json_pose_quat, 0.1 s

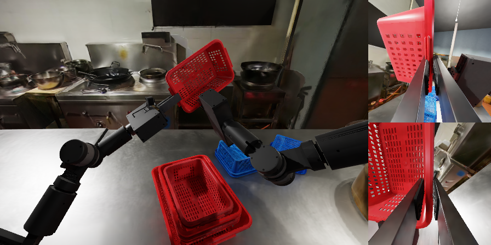R 688 -46 332, 93 37 1, 17 -39 -90, 11. L 649 43 365, 48 -77 41, -87 -45 19, 5. Base. Camera 134 -3 580, 86 3 -51, 3 -100 -1
{"right": {"position": [0.688, -0.046, 0.332], "rotation": [0.488, -0.656, 0.256, -0.517], "gripper": 0.011}, "left": {"position": [0.649, 0.043, 0.365], "rotation": [0.482, 0.501, -0.212, 0.687], "gripper": 0.005}, "base": [0.000, 0.000, 0.000]}

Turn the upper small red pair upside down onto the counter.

{"right": {"position": [0.699, -0.039, 0.330], "rotation": [0.554, -0.604, 0.220, -0.529], "gripper": 0.000}, "left": {"position": [0.649, 0.042, 0.364], "rotation": [0.414, 0.482, -0.257, 0.728], "gripper": 0.000}, "base": [0.000, 0.000, 0.001]}
